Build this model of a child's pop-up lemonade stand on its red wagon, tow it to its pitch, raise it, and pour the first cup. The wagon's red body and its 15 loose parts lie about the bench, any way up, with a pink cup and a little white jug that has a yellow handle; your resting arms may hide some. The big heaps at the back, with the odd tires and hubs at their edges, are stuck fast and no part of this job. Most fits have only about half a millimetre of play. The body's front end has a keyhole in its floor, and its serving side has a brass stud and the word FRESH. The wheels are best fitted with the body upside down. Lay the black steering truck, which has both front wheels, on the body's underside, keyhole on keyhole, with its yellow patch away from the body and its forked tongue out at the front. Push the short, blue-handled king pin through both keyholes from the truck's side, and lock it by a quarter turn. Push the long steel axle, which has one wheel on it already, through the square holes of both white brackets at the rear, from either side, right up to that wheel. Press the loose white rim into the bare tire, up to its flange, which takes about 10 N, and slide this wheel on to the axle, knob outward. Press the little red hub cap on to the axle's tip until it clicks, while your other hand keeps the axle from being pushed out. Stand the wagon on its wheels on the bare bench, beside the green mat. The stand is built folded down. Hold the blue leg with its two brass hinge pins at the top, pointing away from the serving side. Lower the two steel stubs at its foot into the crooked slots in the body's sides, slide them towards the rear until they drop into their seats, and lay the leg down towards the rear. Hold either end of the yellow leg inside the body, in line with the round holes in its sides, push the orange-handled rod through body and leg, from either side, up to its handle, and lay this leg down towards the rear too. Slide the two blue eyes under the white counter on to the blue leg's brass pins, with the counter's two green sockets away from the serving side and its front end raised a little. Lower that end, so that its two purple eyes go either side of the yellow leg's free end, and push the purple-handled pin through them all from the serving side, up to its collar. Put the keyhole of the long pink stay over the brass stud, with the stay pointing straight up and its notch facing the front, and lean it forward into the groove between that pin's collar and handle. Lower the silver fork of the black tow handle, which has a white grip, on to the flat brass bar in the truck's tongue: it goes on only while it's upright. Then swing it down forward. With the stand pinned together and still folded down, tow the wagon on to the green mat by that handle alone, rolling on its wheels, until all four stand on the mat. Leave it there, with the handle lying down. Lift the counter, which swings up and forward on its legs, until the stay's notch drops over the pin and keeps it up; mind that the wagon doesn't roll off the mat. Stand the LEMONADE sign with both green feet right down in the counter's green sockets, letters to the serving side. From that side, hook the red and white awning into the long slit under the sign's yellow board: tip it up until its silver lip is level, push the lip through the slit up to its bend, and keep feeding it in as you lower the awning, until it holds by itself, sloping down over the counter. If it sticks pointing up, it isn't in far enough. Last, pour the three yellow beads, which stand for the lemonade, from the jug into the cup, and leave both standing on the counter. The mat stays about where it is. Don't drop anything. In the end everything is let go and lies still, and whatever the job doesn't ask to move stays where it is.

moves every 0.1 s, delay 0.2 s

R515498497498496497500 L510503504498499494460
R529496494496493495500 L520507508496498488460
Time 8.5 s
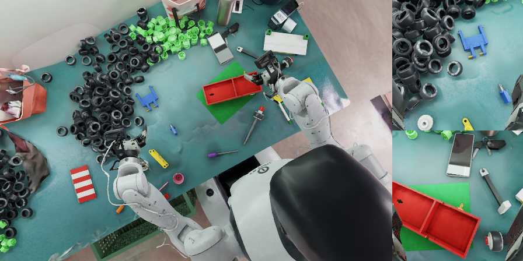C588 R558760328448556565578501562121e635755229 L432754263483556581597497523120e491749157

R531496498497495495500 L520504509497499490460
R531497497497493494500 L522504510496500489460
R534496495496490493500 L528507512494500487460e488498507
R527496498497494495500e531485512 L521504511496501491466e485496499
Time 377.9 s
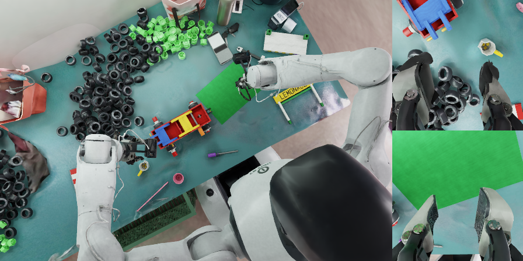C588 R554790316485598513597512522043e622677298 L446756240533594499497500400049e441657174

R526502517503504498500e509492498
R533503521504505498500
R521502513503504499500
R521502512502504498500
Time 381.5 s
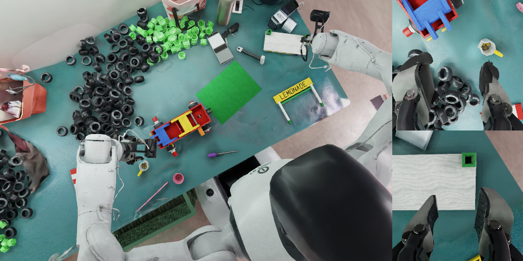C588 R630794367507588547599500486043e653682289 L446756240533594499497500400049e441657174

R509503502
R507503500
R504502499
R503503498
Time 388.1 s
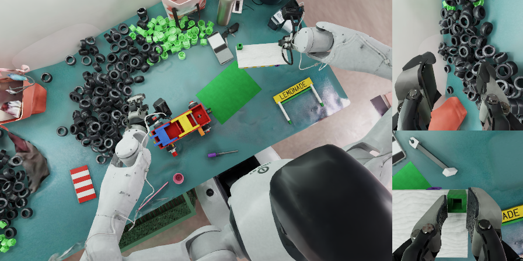C588 R586762349489593535599508511021e653670287 L448737289493562578537574444043e440661170

R474500485499497501490 L499496507504491498500
R467500481499496502490 L500495508504490498500
R480500489499497501490 L502499504502495498500
R481501488499497501490 L502499504502494498500
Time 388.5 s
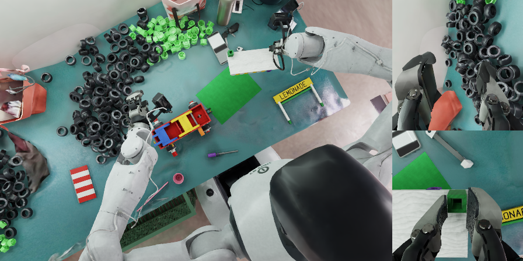C588 R576762343485593534598510515021e649670289 L447735292485558580545576453043e440662172

R474500485499497501490 L500498504502490497500
R468500480498496501490e480494507 L502497506502490497500
R480500489e485491504 L502499504501495498500
R481500490500497501490 L502500503501494498500
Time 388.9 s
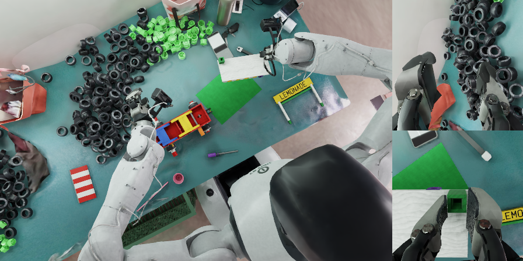C588 R566762337483594531597512519021e644669291 L446734294477556579553576462043e440662175

R475499487500497502490 L500500502501490497500
R468500481499496502490 L502499503501490496500e500505510
R481500488 L502500503501495498500e499505505
R481500488499497501490e482491502 L502501502501494497500
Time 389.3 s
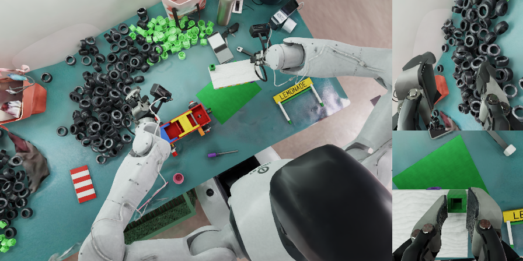C588 R558762333480593529597514522021e638668293 L446734294470556577560574469043e440662179

R474500485499497501490e477490503 L500501501500490496500
R469498484500496501490 L501500502500489496500
R481499491 L501500502500494498500
R481501489499498501490 L502501501500495497500
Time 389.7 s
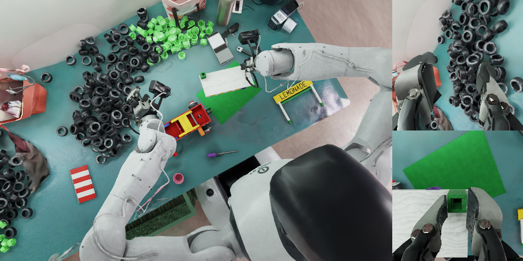C588 R547762326477594527595516527021e630666294 L446734295462558572568570479043e441663182

R474500486499497501490e476494501 L500502500499491495500
R467500481499496502490e471492501 L502501501499489495500
R482499491 L501500501500494498500
R482500491500498501490 L502501501499494497500
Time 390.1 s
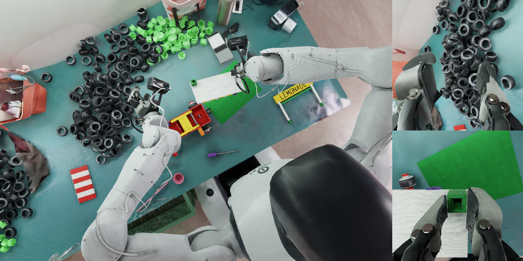C588 R537762319474594524594518530021e622665295 L446734294457561567574566487043e442663186

R473500486499497501490 L502503498498491495500
R467501481499496502490e471496498 L504502500498490495500
R481501490e480492497 L502502500499494497500
R484504492500497500490 L503502500499495497500e501506506
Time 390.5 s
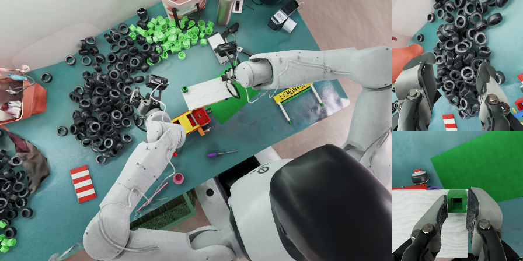C588 R526762314471593521592521534021e614665295 L447735293453565560579561495043e443663190

R476507489500497501490 L503504497498491495500e501507509
R469511481499497502490 L505504498497490494500
R481508489 L503502500498495497500
R481507489499498501490 L503501500498494497500
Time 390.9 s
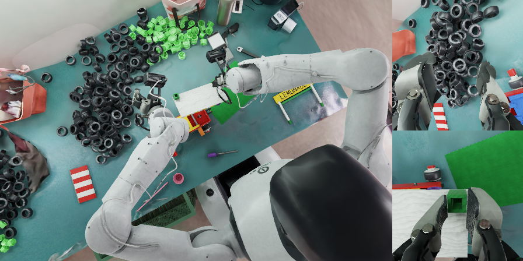C588 R518765309469593520590522537021e605665295 L448737292451570552583556502043e443664194

R475509487500497502490e475504495 L504504497497491495500
R469512481499496502490e470506494 L507504498497491494500
R484508491 L504502499498495496500
R495504497 L506503498497493495500
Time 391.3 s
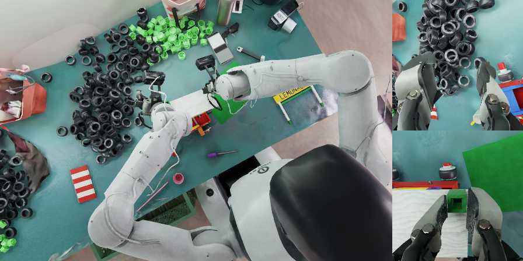C588 R508768303466592518588524541021e598667294 L450738291451575544586551509043e445664198

L509506493494488492500
L513506494493487490500
Re495493496 L514505494493487490500
Re495491496 L516504495492487490500
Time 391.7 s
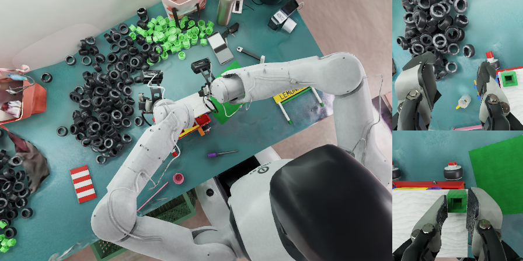C588 R507769302466593517588524541021e594668293 L454740288454584530589542518043e447665202

R501498504 L518504496492487490500
R500499502 L518503498493489491500
L516502499493491492500
L513501500494492493500e513490514
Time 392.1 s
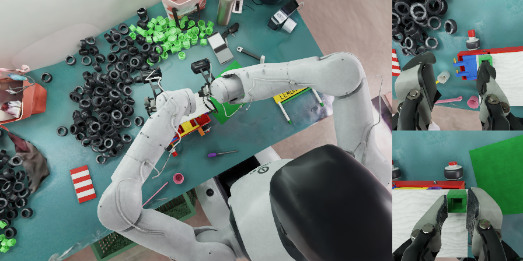C588 R507770302466593517588524541021e593667292 L461742285463592512590532530043e451664208

L510500501496494495500e512487511
L504498502497496498500
Re496494496 L505499502497496498500
Re495493496 L506500501497497497500
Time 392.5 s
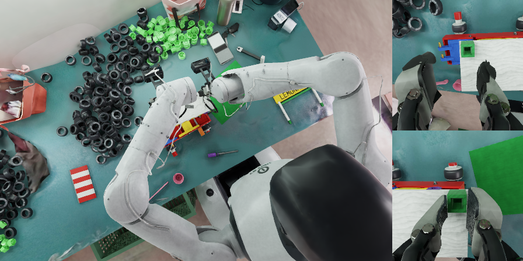C588 R506769302466592517588524541021e593666292 L466743284471596502589527536043e455662213

L507501500498497497500e509489506
L507501500498497497500e511486506
L501498502498498500500
L499498502
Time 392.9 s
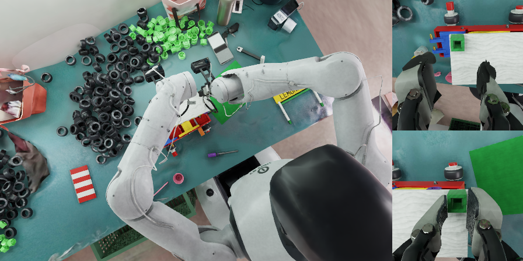C588 R506769302466593517588524541021e592665291 L469743284476597496589524539043e458660215

hold
hold
hold
hold
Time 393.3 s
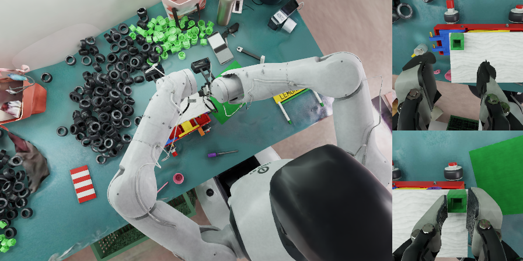C588 R506769302466592517588524541021e592665291 L469743284476597495588524540043e459659216

L497511498
L495520497
L495524495
L497517496
L498513497e502497501
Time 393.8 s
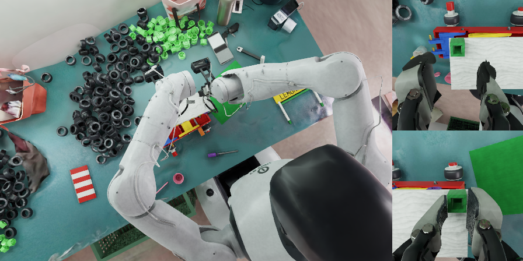C588 R506769302466592517588524541021e592664291 L468749284476597496588524540043e458661216

L497512498e504495502
L495509499
L497508499
L499508500
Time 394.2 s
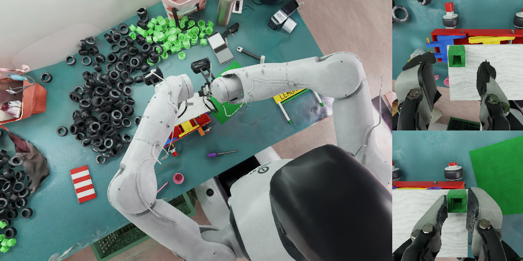C588 R506769302466592517588524541021e592664291 L467753283476597495588524540043e459662217

L498508500
L498508500
L498507499e502498501
L499505499500500500460e502496501
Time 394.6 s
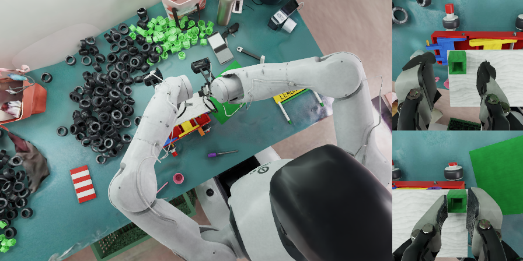C588 R506769302466592517588524541021e592664291 L466756283476597495588524540043e459663217

L498501500501500501460
L500500501501500500471
L500500500500500500481
L500500500500500500481
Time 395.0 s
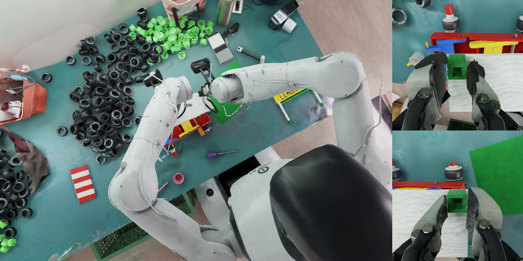C588 R506769302466592517588525541021e592664291 L466757283476597496588524540020e459662218

L500500500500500500481
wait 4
R500500500500500500514
R500500500500500500512
R500500500500500500509
hold
hold
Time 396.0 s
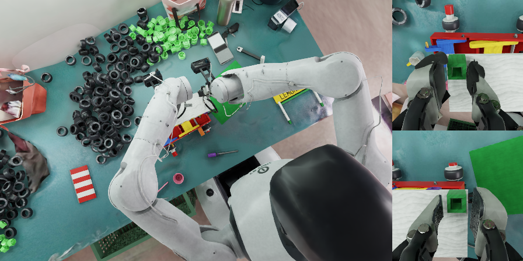C588 R506769302466592517588524541032e593664291 L466757283476597496588524540020e459662218

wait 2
R504489498
R507479496
R510469495
R512464493
R507476496
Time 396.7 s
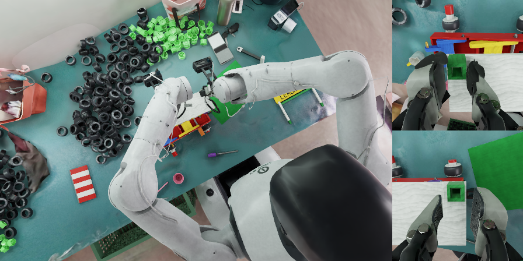C588 R509762301467593517588524541032e595660291 L466757283476597496588524540020e459662218

R501491499
hold
hold
hold
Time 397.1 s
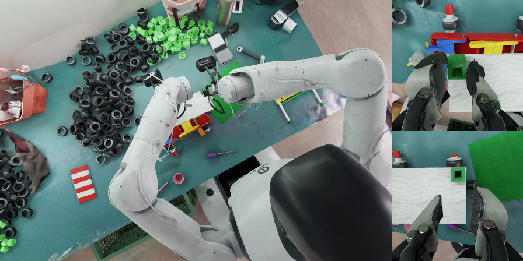C588 R511756300466592518588525541032e599655290 L466757283476597496588524540020e459662217

hold
R514501503499500498518 L491507493503500498490
R529501507499500497519 L482514486506499496490
R533500511499500497511 L480516481505498495490
R533499510499499496500 L482516481506499494490
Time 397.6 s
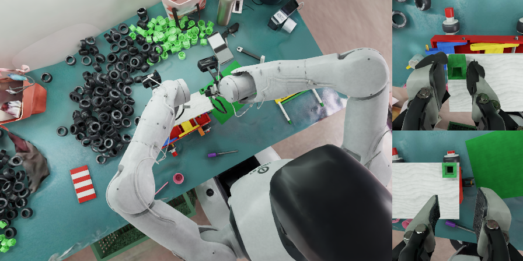C588 R517757301468593516588523541048e603654290 L462760281478598500588520542020e454664212

R534499510499499496500 L481516482508499493490
R532499509499499496500 L481516481507498493490
R533500510499499496500 L482516482506498493490
R534500510499499496500 L482517482507498492490
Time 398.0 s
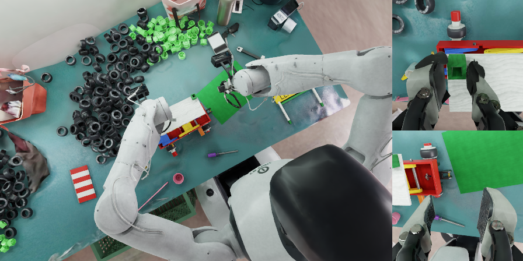C588 R530757305474595514589518542050e612651290 L453766274486599510589508545020e445669199

R533500510498499496500 L481516482507498493490
R532499510498499496500 L481516481507498493490
R534499511499500496500 L481517481507498492490
R533500510499500496500 L480517481506498493490
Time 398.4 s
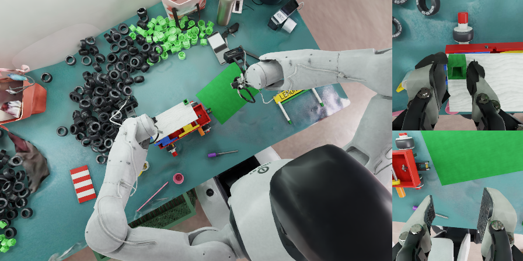C588 R544757308479597510589514543050e619649288 L445772267497598521588493547020e440673185

R533500509499499496500e522501498 L479517482506498494490
R534500510498499496500e524502498 L478517481506498494490
R532500509498499497500 L478517481505498495490
R532499510499499497500 L487510489502498497490
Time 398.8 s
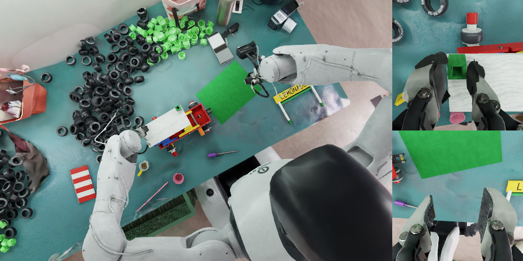C588 R558757311485599508589510545050e627648287 L438779260506595530586480547020e438677175

R534499509498499496500 L496503496e500506495
R533500509498500496500 Le500505497
R533500511499500496500
R534499511499499496500e519503496
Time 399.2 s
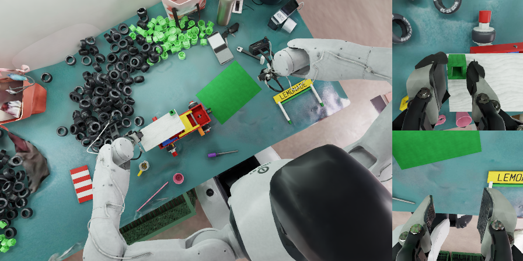C588 R572757315490599504589507546050e634647285 L434782258508595532585477548020e437679170

R531499510499500496500e519504496
R517500506
R514500505500500499500
R516500505499499499500
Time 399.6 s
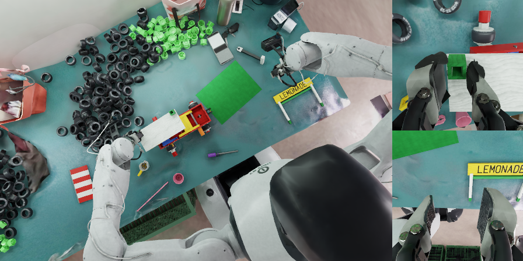C588 R583757318495600503589503546050e640648283 L434782257508595532585477548020e437680170

R516500505
R513499505500500499500
R510499504
R508500503500500499500
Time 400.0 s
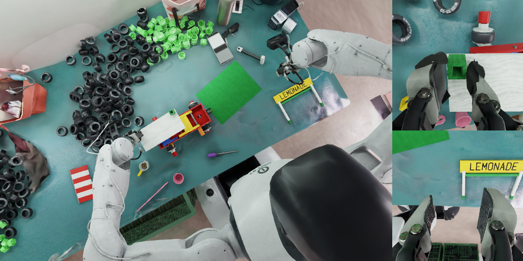C588 R588757319496600502588502547050e642648282 L434782258508594532585477548020e437680170

R508500503
R507500503500500499500
R507500503
R507500503500499499500
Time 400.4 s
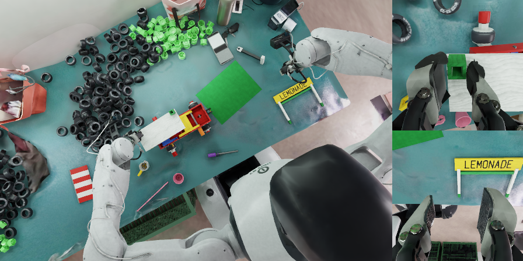C588 R592757320498600501588501547050e644648281 L434782258508594532585477548020e437680170

R504499502
R501499501
R501500501
hold
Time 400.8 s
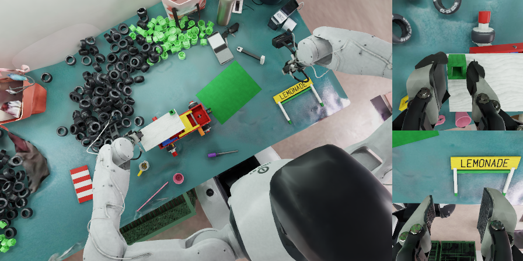C588 R593757320499600501588501548050e644647281 L434782258508594532585477548020e437680170

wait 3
L500503499
L501506498
L501507497
L501507497
L501506498
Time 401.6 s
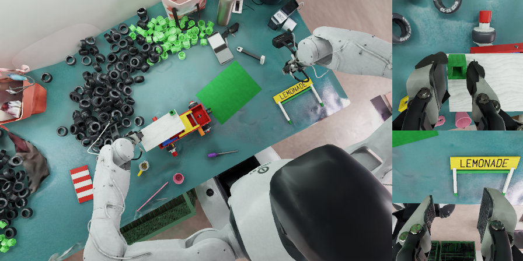C588 R594757320499600501588501548050e644647281 L434783257508594532585477548020e437680170

L500503499
hold
hold
hold
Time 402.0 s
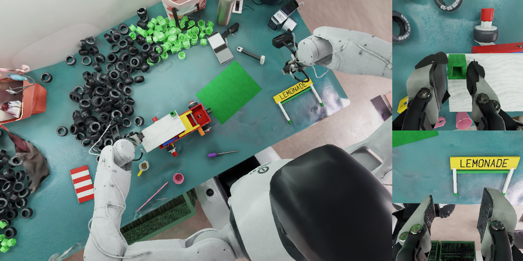C588 R594757320499600501588501548050e644647281 L435784256508594532585477548020e437681170

L499504500
L499507500501500500490
L500505499
L500505499
L500506500
L500505500
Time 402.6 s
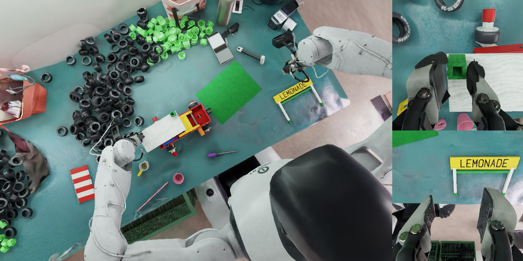C588 R594757320499600501588501548050e644647281 L434786256508594533585476548020e437682171

L500505500
L499507500
L500505500
L500502499
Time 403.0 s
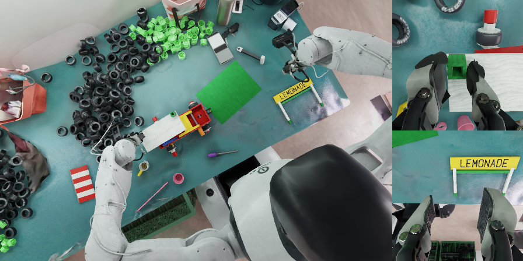C588 R594757320499600501588501548050e644647281 L434788256508594533585476548020e437682171

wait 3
L501500499
L502500498
L503500497
L503500496
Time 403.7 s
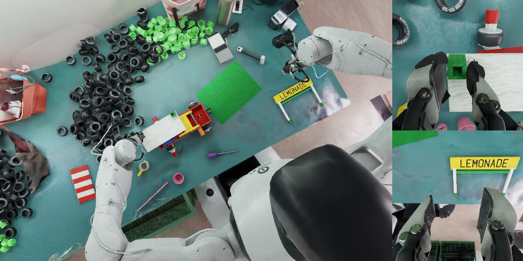C588 R594757320499600501588501548050e644647281 L435789256508594533585476548020e437682171

L503500496
L503500496
L503500495
L504500493
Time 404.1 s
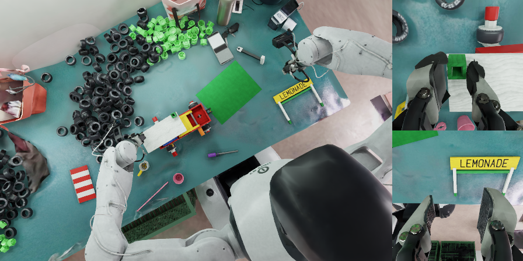C588 R594757320499600501588501548050e644647281 L435789255508594533585476548020e437682170

L503500494
L503500496
L502500497
L502500497
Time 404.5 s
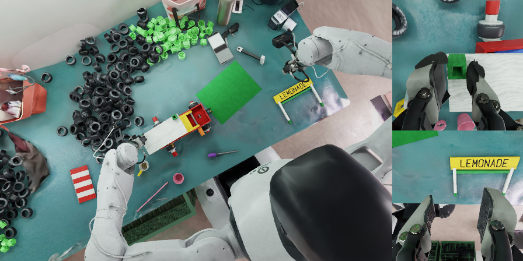C588 R594757320499600501588501548050e644647281 L437789253508594533585476548020e437682168

L501501497
L501501498
hold
hold
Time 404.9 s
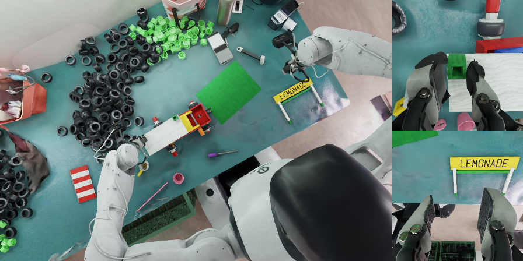C588 R594757320499600501588501548050e644647281 L437789252508594533585476548020e437682169

hold
L502498500497501506490
L502496501493501512490
L503497502494501510490
L503498501496501506490
L502499500497500505490
L502499500497500505490
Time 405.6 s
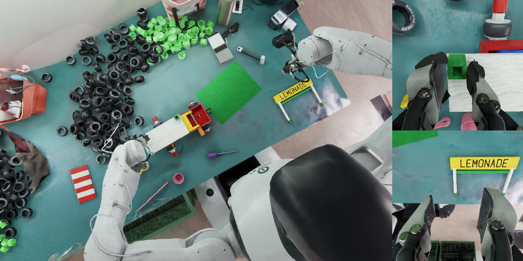C588 R594757320499600501588501548050e644647281 L437788253495597526587491548020e437681171

L502499500498501503490
hold
hold
hold
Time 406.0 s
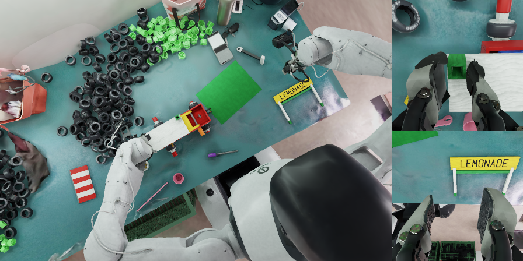C588 R594757320499600501588501548050e644647281 L438787253491597523587497548020e437680173

hold
L501501500500500500514
L501501500500500500512
L500500500500500500510
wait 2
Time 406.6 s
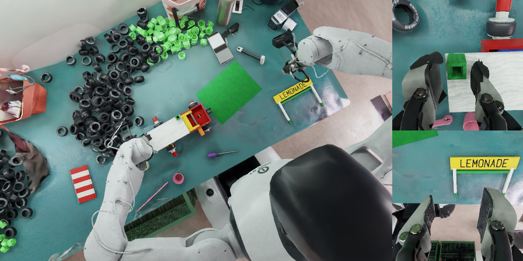C588 R594757320499600501588501548050e644647281 L438787253491597523588497548031e437680173

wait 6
L502482495
L505464491
L522459490500495497509
L536462489500490494509
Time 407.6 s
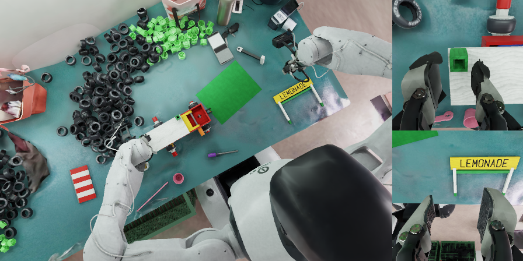C588 R594757320499600501588500548050e644647281 L438783251491597523587497549031e437679171

L541475490500489493506
L537487491499489493500
L531494492499491495500
L530498491499490495500
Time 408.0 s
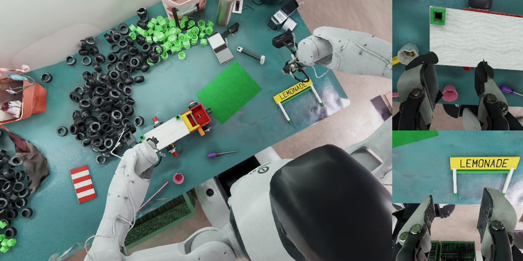C588 R594757320499600501588500548050e644647281 L452770246496598520577490563039e438676163

L535500489498488493500
L528501491498491494500
L528501492498491495500
L533501490497488494500
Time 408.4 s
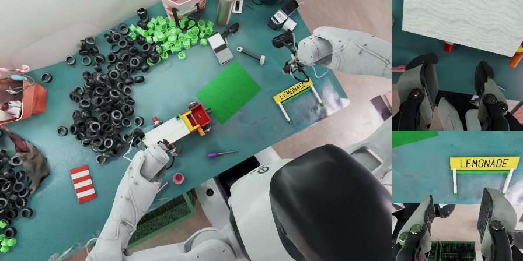C588 R594757321499600501588500548050e644647281 L464769243501598518565486575039e438677163

L525500491497492497500
L525500491497492497500
L532500490497488495500
L527500491498492496500
